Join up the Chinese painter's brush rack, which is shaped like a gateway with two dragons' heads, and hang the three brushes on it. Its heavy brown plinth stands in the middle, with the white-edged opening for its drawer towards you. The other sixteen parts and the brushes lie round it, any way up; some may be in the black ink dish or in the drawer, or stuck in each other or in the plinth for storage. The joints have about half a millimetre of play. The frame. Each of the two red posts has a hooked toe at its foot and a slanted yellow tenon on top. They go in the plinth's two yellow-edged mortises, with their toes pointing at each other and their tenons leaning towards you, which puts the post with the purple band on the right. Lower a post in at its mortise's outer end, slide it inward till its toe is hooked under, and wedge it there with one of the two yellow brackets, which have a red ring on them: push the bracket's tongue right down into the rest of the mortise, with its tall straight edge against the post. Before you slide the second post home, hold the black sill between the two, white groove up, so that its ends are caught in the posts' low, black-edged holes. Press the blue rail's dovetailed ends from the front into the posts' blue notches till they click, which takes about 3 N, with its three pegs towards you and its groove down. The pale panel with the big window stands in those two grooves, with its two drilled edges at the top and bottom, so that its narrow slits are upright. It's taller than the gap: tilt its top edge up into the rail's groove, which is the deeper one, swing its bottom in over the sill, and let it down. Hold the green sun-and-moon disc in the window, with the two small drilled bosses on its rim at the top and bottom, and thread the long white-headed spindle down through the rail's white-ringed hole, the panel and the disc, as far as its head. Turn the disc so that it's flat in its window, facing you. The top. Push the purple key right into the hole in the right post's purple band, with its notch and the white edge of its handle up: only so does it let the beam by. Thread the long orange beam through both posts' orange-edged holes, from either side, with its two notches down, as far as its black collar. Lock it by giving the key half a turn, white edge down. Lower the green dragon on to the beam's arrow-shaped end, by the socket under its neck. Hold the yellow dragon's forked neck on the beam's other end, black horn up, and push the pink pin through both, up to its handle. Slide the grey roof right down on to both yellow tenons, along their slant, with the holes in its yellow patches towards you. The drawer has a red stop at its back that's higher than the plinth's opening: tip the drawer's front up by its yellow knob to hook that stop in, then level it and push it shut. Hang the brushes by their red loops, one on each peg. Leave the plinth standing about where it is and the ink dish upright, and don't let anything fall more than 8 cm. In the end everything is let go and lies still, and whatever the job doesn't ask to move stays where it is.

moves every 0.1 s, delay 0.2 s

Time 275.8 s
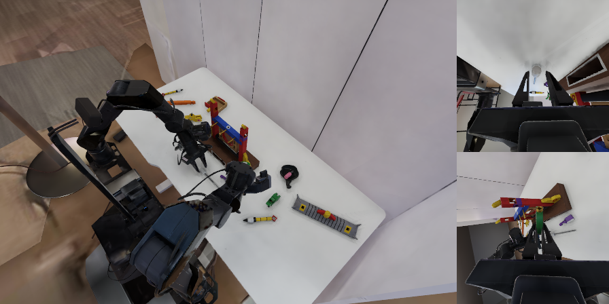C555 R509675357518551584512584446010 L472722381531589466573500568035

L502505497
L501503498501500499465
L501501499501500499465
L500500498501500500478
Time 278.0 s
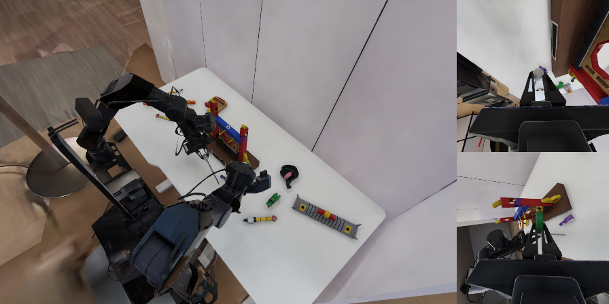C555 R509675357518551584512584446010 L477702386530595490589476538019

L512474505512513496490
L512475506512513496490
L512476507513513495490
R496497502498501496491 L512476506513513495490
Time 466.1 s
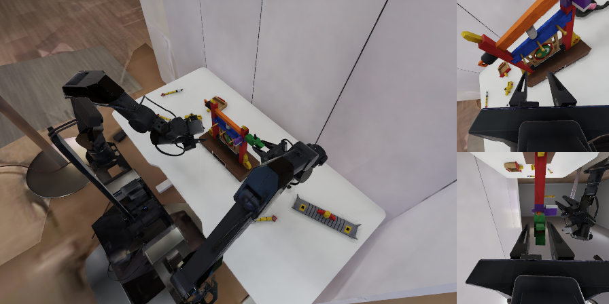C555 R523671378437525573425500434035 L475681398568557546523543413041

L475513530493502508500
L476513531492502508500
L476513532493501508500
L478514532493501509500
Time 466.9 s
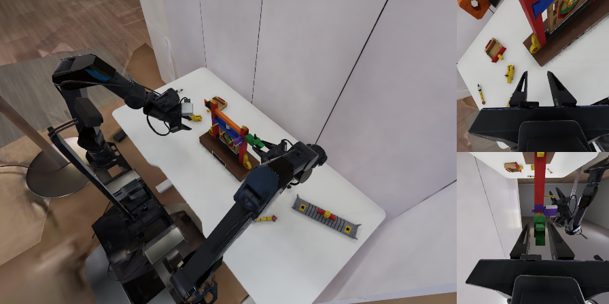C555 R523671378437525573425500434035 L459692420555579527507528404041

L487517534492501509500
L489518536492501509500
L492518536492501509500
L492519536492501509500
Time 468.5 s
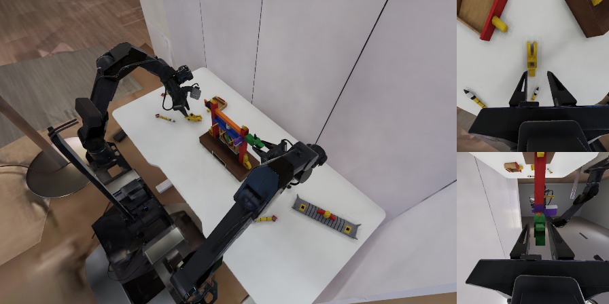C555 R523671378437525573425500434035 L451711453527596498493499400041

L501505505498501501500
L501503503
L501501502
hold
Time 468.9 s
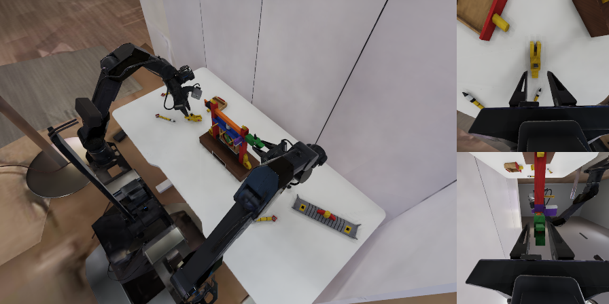C555 R523671378437525573425500434035 L452713455526596495493497400041

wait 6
L502508500502499501500
L504513499503499502500
L503515498503499503500
L502514496
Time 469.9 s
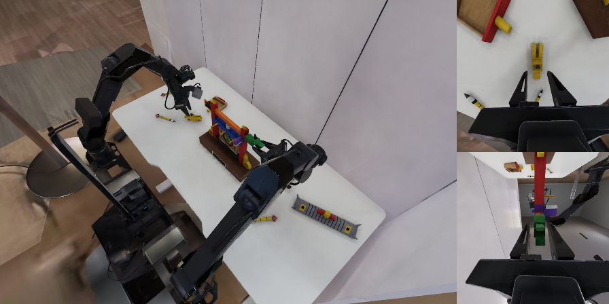C555 R523671378437525573425500434035 L453715456527596497493499400041

L502511498
L501510499
L501509499
L501509498
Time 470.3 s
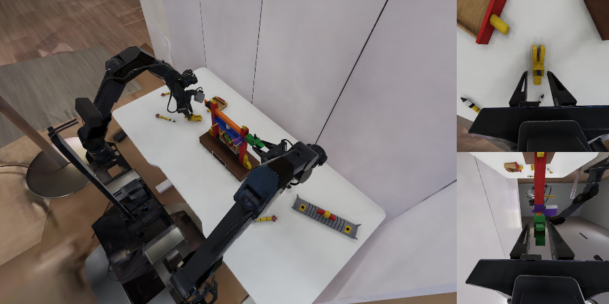C555 R523671378437525573425500434035 L454719455525597498493500400041

L501509498
L500508498
L500505499500500501460
L500503499500500501460
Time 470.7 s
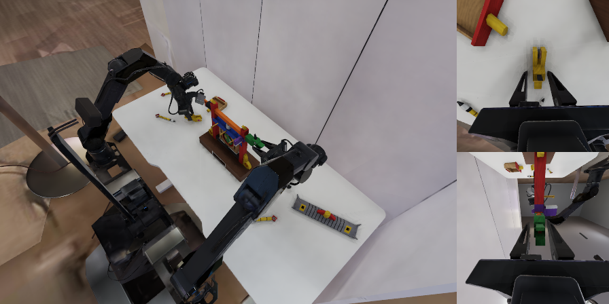C555 R523671378437525573425500434035 L455721455525597498493500400041

L500501499500500501473
L499501499500500501480
L499501499500500500480
L500501499500500500480
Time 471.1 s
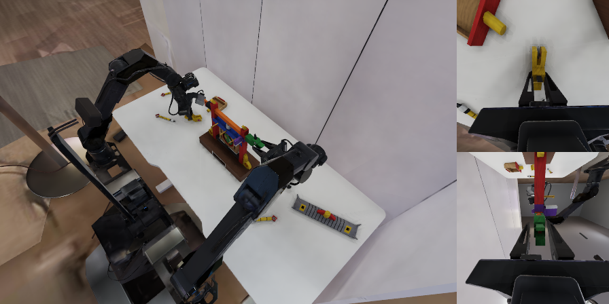C555 R523671378437525573425500434035 L454722455524597498493499400021

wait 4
R503501498501506500500 L500487499
R505501495502513500500 L501474500
R502504490503517497500 L498473493498501500490
R501508488504520494500 L497476487497503499490
R494517488503519492500 L490485474494505502490
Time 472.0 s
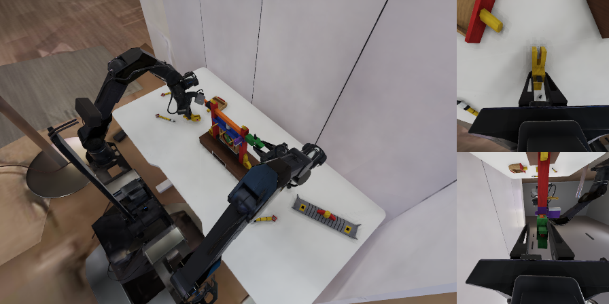C555 R524672379443524579419500442035 L454717454523597496492498400021

R487521488503519490500 L488489467492507503490
R482521490503516490500 L487492466492507503490
R475522492502512488500 L486493467492507502490
R470524494500508486500 L485494465491507503490
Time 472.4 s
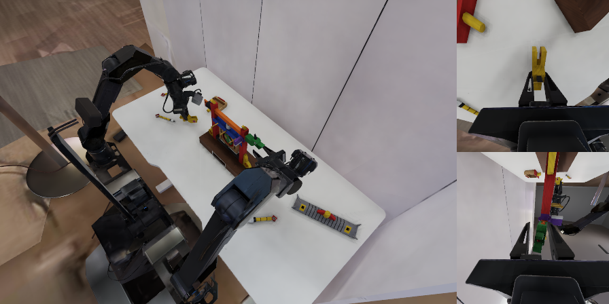C555 R525678376463527589409509459035 L450713443518597486486488402021

R472521496499505489500 L486495467491506503490
R475519499499502489500 L487496467491507503490
R474520501499501488500 L485497465491507503490
R474519502499500488500 L486497466492506503490
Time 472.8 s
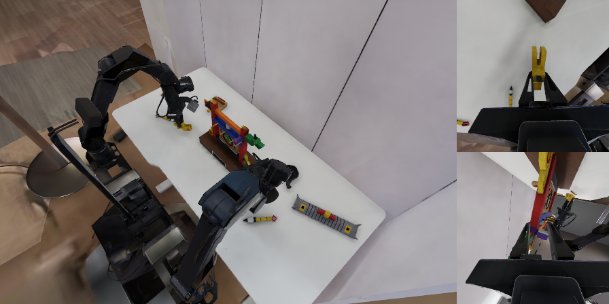C555 R515687375477533592409526468035 L444711430513595473478476406021

R473517503499499488500 L485497466492507503490
R473517503498498488500 L485498465491507503490
R474516503498497489500 L486498467491507503490
R471516505499496487500 L492498481495504502490
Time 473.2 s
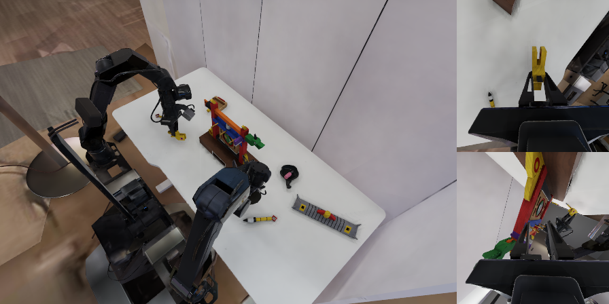C555 R506692376484537591415542468035 L439711416505592461471464411021

R467517507499496484500 L497498493
R474513505499496490500 L500498499
R473512505499495490500
R472512508500495485500
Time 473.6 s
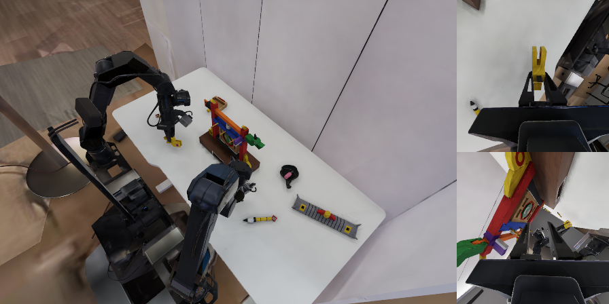C555 R494698379486541590426556463035 L437711411502590457468460414021

R475510506500495491500
R473510507500494491500
R472511509500494486500
R475509507500494490500
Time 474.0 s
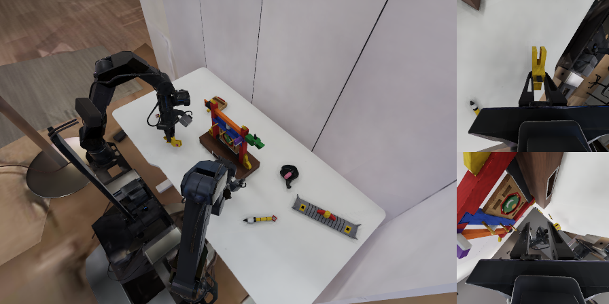C555 R487701381489542590438568461035 L437711411502590457468460414021

R475507509500493490500
R473506513502493486500
R476504511502494491500
R474506510501493491500
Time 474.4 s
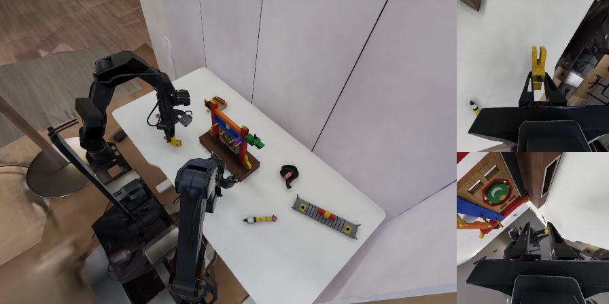C555 R477704385489543590455578457035 L437711411502590457468460414021

R473507513501493487500
R476505511501494491500
R474505512501493491500
R472504516502492488500
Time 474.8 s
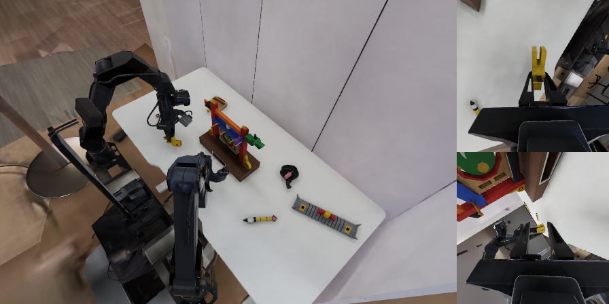C555 R467706389486543589470584455035 L437711411502590457468460414021

R475503513502493491500
R474503514502492492500
R475503515501493491500
R475502516502493491500
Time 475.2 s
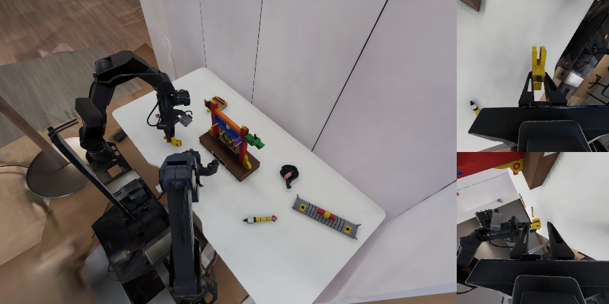C555 R459707394484543589486588455035 L437711411502590457468460414021

R483501510501495495500
R488502509501497497500
R489502509500497497500
R488502510500496497500
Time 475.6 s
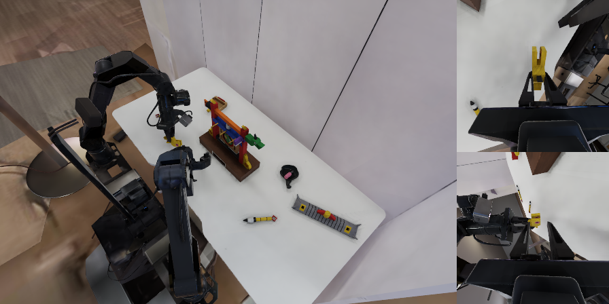C555 R452707398482543589496590456035 L437711411502590457468460414021

R491501508501497497500
R493501507501498498500
R492502506500498498500
R493501506
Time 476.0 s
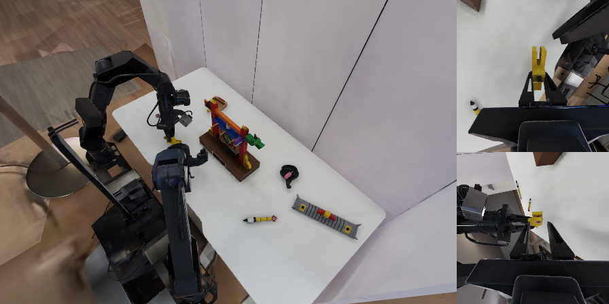C555 R448708401479543588501590457035 L437711411502590457468460414021

R494501506500498498500
R494501505
R497501504
R498500502
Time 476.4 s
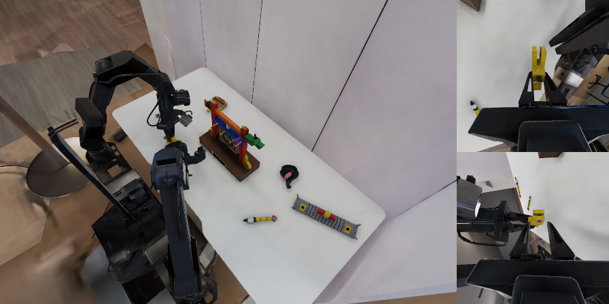C555 R445708403479543588504590456035 L437711411502590457468460414021

hold
hold
hold
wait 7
R498504505501500500500
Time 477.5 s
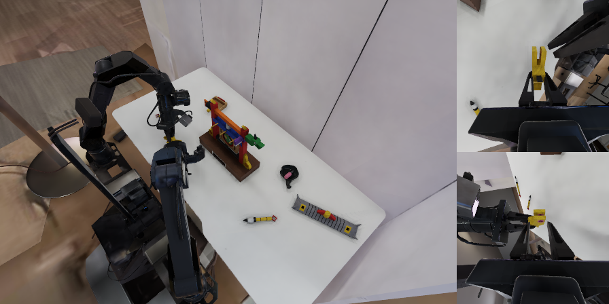C555 R445708403478543587505590457035 L437711411502590457468460414021

R497506510502500501500
R498507508
R498505507
R499503507
R498503508499501500500
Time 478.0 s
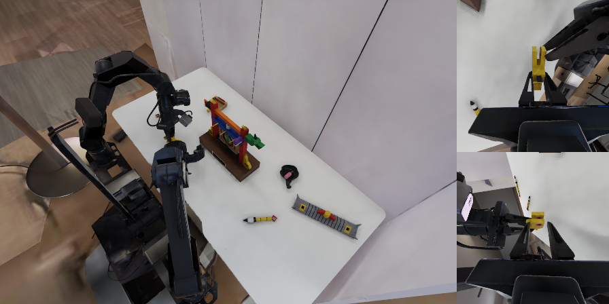C555 R444711406478542588504590458035 L437711411502590457468460414021

R498504507
R498503507
R499503507
R499503505
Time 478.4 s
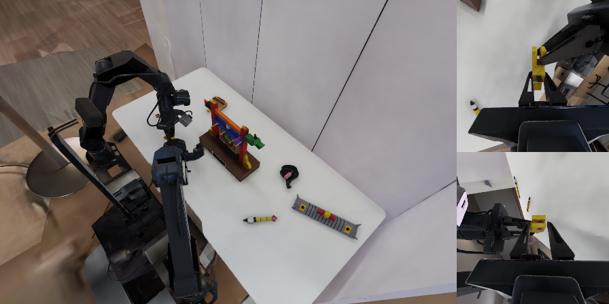C555 R443712409479543588504590457035 L437711411502590457468460414021

R500501503501500501465
R500500501500500501465
R501501500500500500477
R501501500500500500477
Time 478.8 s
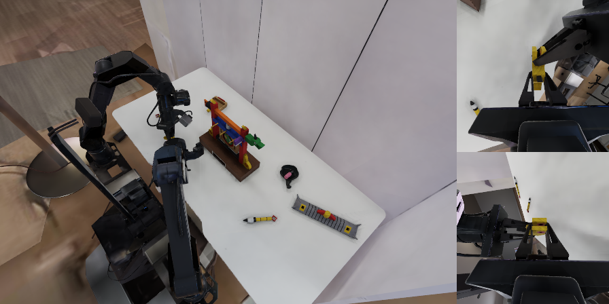C555 R443712410479542588504590458024 L437711411502590457468460414021

R501501500500501500477
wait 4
L500500500500500500514
L500500500500500500514
L500500500500500500512
R500498500
R500497500
